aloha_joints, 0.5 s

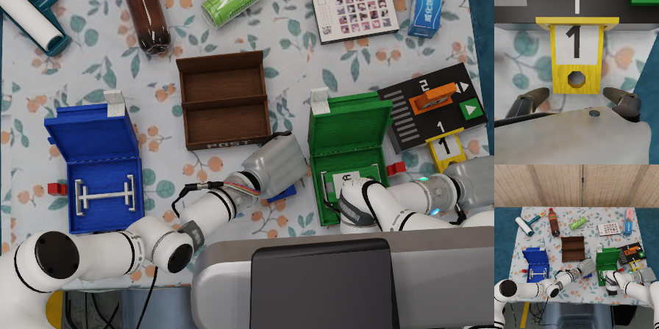R joints 55 -105 28 -64 30 101 -34, 360 -402 18, 22 7 -97, 25 -97 -1, 66, tips -8 61 130, -8 146 137, -14 92 79, -32 91 75, -51 96 71. L joints -77 -106 -9 -68 50 31 61, 400 -71 13, 17 10 -98, 42 -91 -2, 55, tips -4 60 136, -3 135 144, 8 87 85, 26 89 81, 44 95 78. Camera 203 -7 1102, 19 -1 -98, -8 -100 0
[-1.341, -1.852, -0.149, -1.189, 0.870, 0.542, 1.063, 0.57, -0.004, 0.060, 0.136, -0.003, 0.135, 0.144, 0.008, 0.087, 0.085, 0.026, 0.089, 0.081, 0.044, 0.095, 0.078, 0.967, -1.834, 0.493, -1.119, 0.526, 1.763, -0.592, 0.69, -0.008, 0.061, 0.130, -0.008, 0.146, 0.137, -0.014, 0.092, 0.079, -0.032, 0.091, 0.075, -0.051, 0.096, 0.071]

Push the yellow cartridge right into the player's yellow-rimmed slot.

[-1.341, -1.852, -0.149, -1.189, 0.870, 0.542, 1.063, 0.10, -0.004, 0.060, 0.136, -0.003, 0.135, 0.144, 0.008, 0.087, 0.085, 0.026, 0.089, 0.081, 0.044, 0.095, 0.078, 0.939, -1.847, 0.476, -1.147, 0.504, 1.785, -0.540, 0.30, -0.009, 0.076, 0.128, -0.008, 0.129, 0.135, -0.014, 0.092, 0.079, -0.032, 0.091, 0.075, -0.051, 0.096, 0.071]
